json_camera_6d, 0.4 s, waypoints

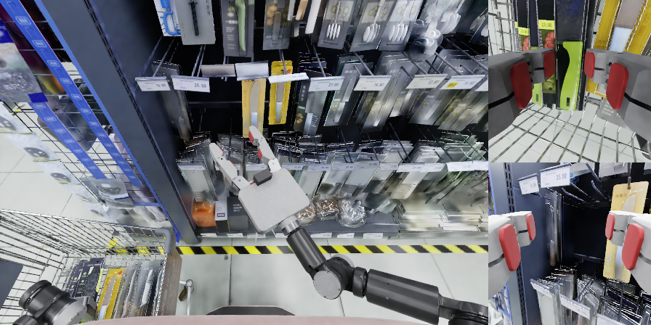R -31 -63 659, -50 -76 41, 86 -40 31, 106. L -575 566 818, -26 65 71, 95 5 31, 47. Base. Camera 1461, -2 -64 -77
{"right": {"position": [-0.031, -0.063, 0.659], "rotation": [0.070, -0.507, -0.859, 0.865, -0.399, 0.305], "gripper": 0.106}, "left": {"position": [-0.575, 0.566, 0.818], "rotation": [-0.164, -0.758, 0.631, 0.951, 0.050, 0.307], "gripper": 0.047}, "base": [0.000, 0.000, 0.000]}

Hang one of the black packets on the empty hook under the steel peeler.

{"right": {"position": [-0.031, -0.062, 0.659], "rotation": [0.070, -0.506, -0.860, 0.864, -0.400, 0.306], "gripper": 0.106}, "left": {"position": [-0.577, 0.567, 0.820], "rotation": [-0.160, -0.759, 0.631, 0.950, 0.056, 0.309], "gripper": 0.044}, "base": [0.000, 0.000, 0.000]}
